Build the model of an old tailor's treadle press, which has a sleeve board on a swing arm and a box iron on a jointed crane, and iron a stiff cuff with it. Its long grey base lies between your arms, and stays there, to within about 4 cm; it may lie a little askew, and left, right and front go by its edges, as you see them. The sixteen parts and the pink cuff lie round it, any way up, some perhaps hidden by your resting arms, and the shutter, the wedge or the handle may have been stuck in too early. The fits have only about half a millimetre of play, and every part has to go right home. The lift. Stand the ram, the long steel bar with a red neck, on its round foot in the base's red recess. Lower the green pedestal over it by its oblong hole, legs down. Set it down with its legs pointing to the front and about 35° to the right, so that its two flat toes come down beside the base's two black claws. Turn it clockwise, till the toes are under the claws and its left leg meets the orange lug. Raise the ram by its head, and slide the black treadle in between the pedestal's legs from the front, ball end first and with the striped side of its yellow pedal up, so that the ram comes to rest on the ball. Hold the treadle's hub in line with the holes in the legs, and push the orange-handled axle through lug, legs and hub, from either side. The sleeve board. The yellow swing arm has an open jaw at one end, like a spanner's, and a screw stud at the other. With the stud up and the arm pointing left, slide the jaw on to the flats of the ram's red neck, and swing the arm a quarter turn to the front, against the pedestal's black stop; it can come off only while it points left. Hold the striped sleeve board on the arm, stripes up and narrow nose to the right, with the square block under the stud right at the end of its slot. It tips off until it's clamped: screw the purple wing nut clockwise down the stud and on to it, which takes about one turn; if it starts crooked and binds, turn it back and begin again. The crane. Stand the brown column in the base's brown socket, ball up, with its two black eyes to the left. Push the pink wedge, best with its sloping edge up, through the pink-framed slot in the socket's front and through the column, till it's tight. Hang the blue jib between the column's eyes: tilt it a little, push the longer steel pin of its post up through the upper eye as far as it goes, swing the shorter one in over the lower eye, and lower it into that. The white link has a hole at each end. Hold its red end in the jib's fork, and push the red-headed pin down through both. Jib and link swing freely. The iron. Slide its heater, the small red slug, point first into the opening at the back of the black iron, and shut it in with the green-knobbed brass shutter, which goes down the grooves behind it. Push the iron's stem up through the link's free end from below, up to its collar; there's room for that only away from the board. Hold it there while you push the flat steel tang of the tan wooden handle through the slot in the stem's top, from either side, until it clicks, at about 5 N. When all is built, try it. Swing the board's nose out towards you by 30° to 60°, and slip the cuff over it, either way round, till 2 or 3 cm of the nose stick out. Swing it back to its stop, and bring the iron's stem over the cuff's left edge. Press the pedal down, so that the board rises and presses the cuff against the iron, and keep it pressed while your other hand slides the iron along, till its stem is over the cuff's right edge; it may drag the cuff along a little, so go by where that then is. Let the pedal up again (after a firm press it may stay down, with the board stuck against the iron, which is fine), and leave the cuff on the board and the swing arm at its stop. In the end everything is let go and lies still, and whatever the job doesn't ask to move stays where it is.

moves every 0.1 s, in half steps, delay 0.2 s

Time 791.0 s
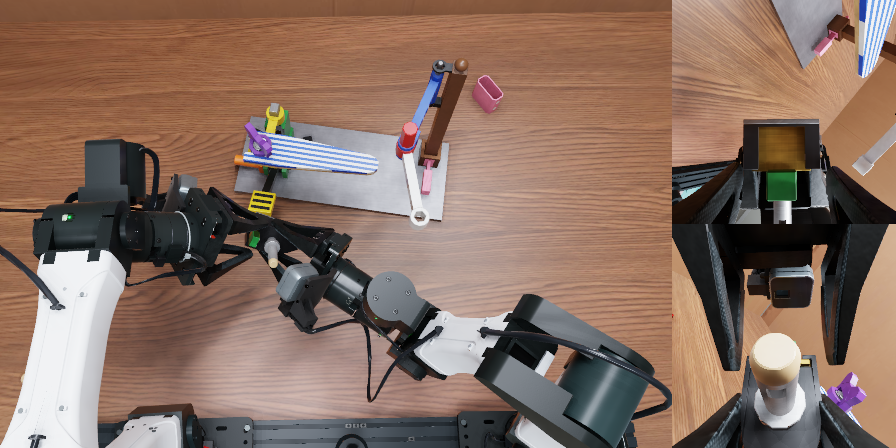C571 R475679310416494554545435562040 L473675308573565520544433560046

R500504500 L494518490495498504500
L494518490495498504500
R500504500 L494518490495498504500
L495512491
L496508495
L496506495
L497506497
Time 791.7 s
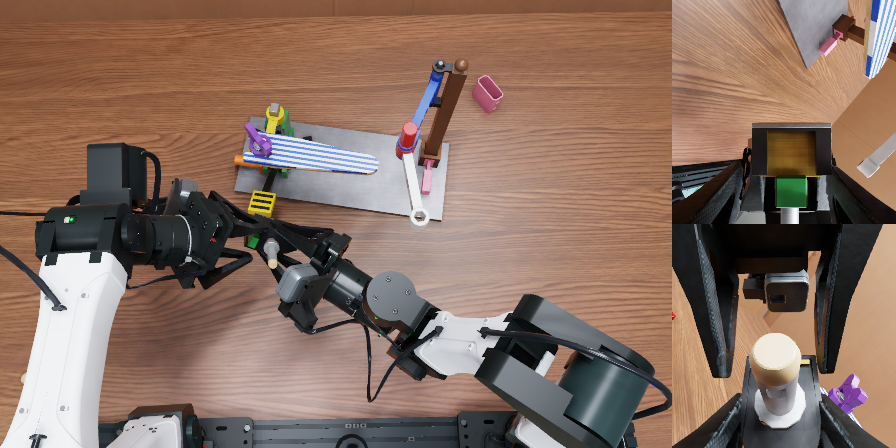C571 R475679309416494554544435562040 L473676307572566520544434560046

L497506497
L497506497
L497506497
L497506497
L497506497
L497506497
L497506497
L496506498
